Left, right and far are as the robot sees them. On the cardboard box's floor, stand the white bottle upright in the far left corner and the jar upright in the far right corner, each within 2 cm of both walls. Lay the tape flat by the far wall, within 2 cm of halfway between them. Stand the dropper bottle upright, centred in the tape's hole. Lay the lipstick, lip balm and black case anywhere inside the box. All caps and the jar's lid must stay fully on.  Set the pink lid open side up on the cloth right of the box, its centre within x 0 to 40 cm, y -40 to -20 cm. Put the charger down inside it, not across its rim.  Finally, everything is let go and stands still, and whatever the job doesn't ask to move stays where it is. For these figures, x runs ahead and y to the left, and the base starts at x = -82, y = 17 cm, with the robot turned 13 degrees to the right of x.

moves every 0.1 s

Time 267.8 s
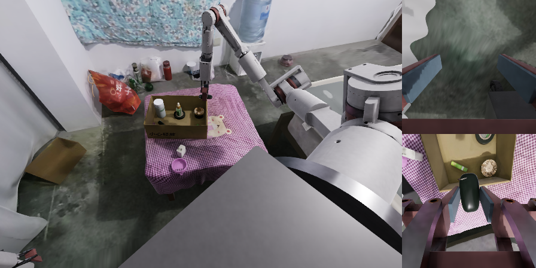C552 R501648416498600501516499599030e565614378 L346709260500600503575498566078e395648188 E458551

R451564501498501501490e473517487
R443583495e466521481
R448588489e465521478
R460577487500499498490e470517480
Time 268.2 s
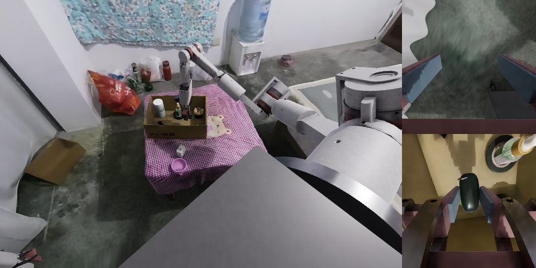C552 R479682415498600500516500599030e553622371 L346709260500600503575498566078e395648188 E458551

R477549488e480510487
R491518493e492504494
R499502498
hold
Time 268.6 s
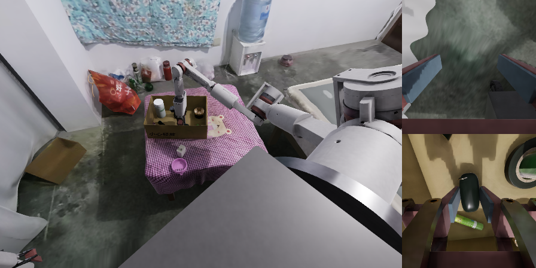C552 R475692412500600500515500599030e549624368 L346709260500600503575498566078e395648188 E458551

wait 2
R500504499
R500508499
R501506499
R501504499
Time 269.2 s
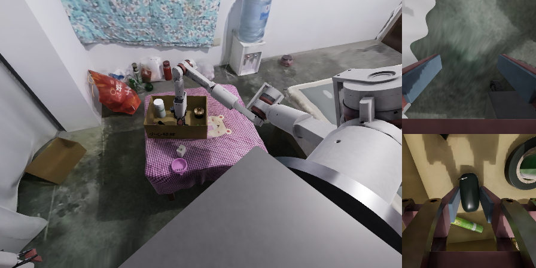C552 R475693412499600500516500599030e549625368 L346709260500600503575498566078e395648188 E458551

R500502500501500500514
R500500500501500500513
R500500499500500500510
hold
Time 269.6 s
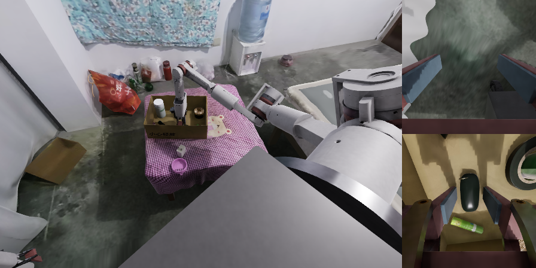C552 R475694412499600501516499599041e549625367 L346709260500600503575498566078e395648188 E458551

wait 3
R500493500
R500487500
R500475501
R500466501
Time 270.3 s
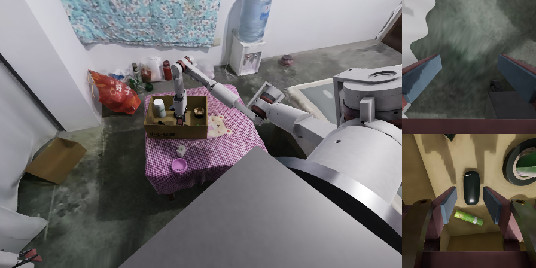C552 R475687411500600500515500599041e549623369 L346709260500600503575498566078e395648188 E458551

R499456500500500500538
R500448499500500500538
R502451485501503502525e499499500
R506458471502507504507e505510492
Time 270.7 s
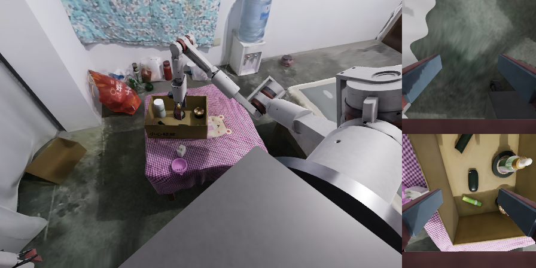C552 R476666407498600501520499598078e548621371 L346709260500600503575498566078e395648188 E458551

R508465463502510504500
R509469459502511504500
R509469458502510505500
R509469459501510505500
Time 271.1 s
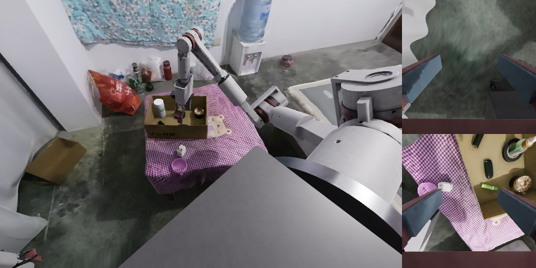C552 R481652389492600505537499593078e550626366 L346709260500600503575498566078e395648188 E458551

R508470460501510504500
R508470460502509504500
R505476469501507504500
R503482478501505503500
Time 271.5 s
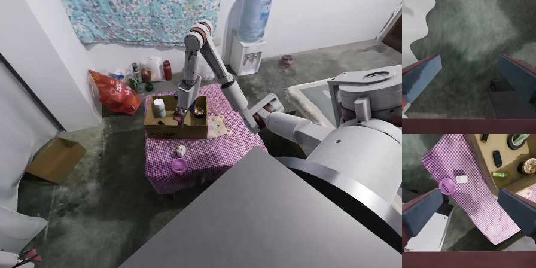C552 R484640374488599507549500587078e547629362 L346709260500600503575498566078e395648188 E458551

R502491488
R499498497
hold
hold
R497505500e502501500
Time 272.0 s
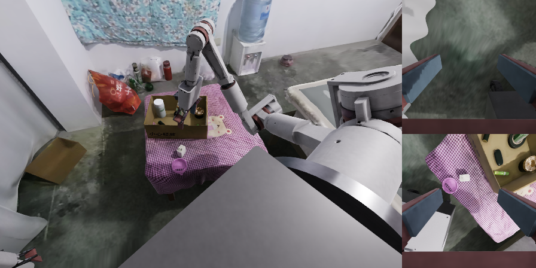C552 R484639372487599508550500587078e546629361 L346709260500600503575498566078e395648188 E458551

R490521497501500500500e509505497
R483541492502500499500e518510494
R481558485e525512493
R484569476e529513491
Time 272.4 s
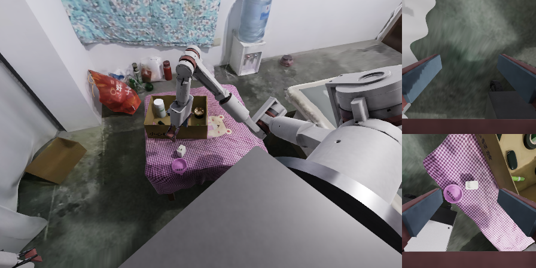C552 R475659367486599510550498587078e553633359 L346709260500600503575498566078e395648188 E458551

R491574470e531513490
R498571467499500499500e529511491
R503558470498499499500e524507493
R505535480e514504496
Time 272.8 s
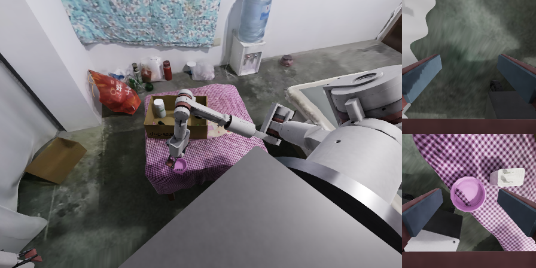C552 R473686355487599508549499587078e564638355 L346709260500600503575498566078e395648188 E458551

R503513492e505501498
R501502499
hold
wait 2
R502503500499501500500
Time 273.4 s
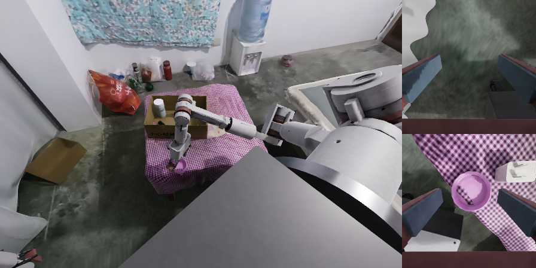C552 R474688353487599508549500587078e565638355 L346709260500600503575498566078e395648188 E458551

R504507500
R504509500
R502509501
R501510501
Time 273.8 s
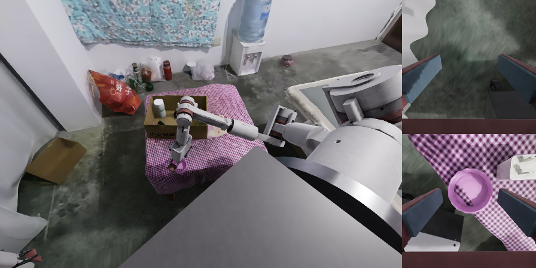C552 R474691354487599507550501587078e567639354 L346709260500600503575498566078e395648188 E458551

R500510500
R500508500
R500505501
R500502500499500500478
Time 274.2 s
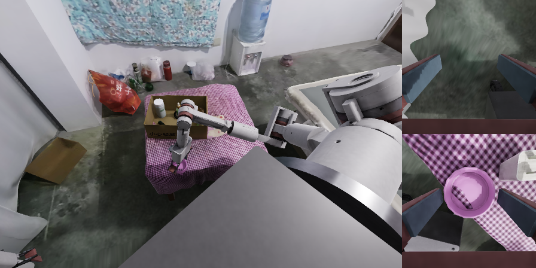C552 R474694354487599507550501586075e568639353 L346709260500600503575498566078e395648188 E458551

R500500499499500500478
R500500500500500500486
R500500500500500500490
R500499500500500500490
R500499500500500500490
R498492500
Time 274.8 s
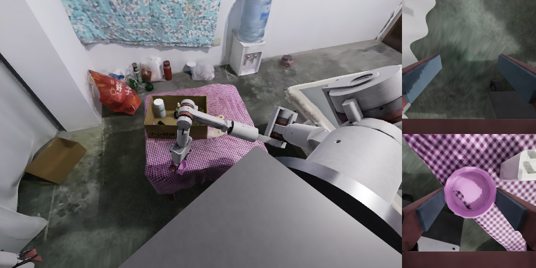C552 R475694354487599506550501586068e568639354 L346709260500600503575498566078e395648188 E458551

R497484501
R498472501
R498463501
R499454502
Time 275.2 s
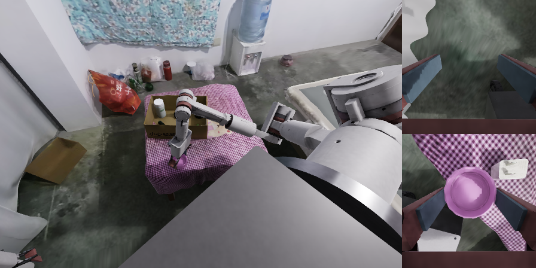C552 R475682354488599506550501586068e565636357 L346709260500600503575498566078e395648188 E458551

R500447503
R511451514
R522458524
R529464529
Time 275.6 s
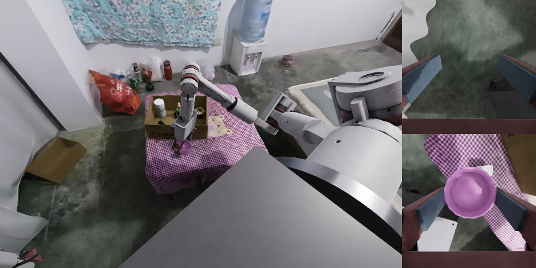C552 R482662360488599506550501587068e563630364 L346709260500600503575498566078e395648188 E458551

R531467531
R532467532
R532467532
R532467532
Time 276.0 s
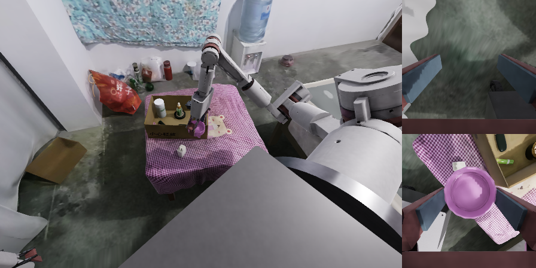C552 R496648373487599506550501587068e573623371 L346709260500600503575498566078e395648188 E458551

R533467531
R532468530
R531469530
R524476524
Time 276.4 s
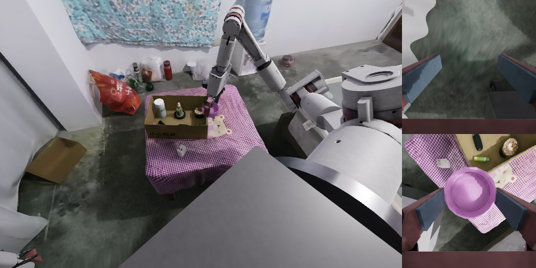C552 R509635386487599506550501587068e581615376 L346709260500600503575498566078e395648188 E458551

R518482518
R509490509
R502497502
hold
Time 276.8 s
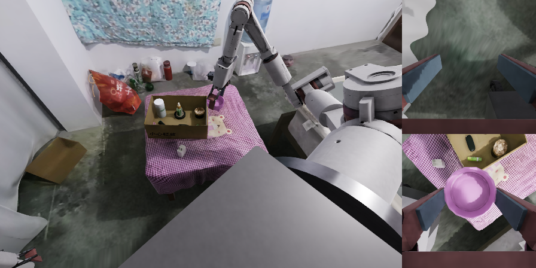C552 R513632390487599507551501586068e585612377 L346709260500600503575498566078e395648188 E458551

hold
R500504502e503501499
R499516506498499501490e512503495
R501532513496499502490e524506489
R507547519496500502490e534508484
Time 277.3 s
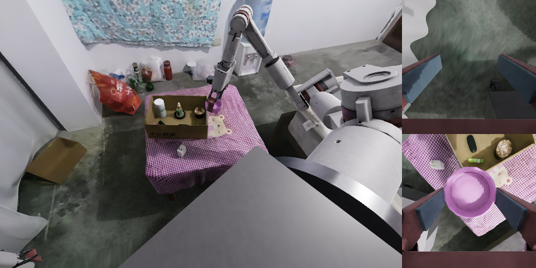C552 R511641394484599503549505587068e591614374 L346709260500600503575498566078e395648188 E458551

R516559524496500501490e540507480
R527568529497501500490e544503478
R537572532500502500490e546499477
R548571531502501498490e545496477
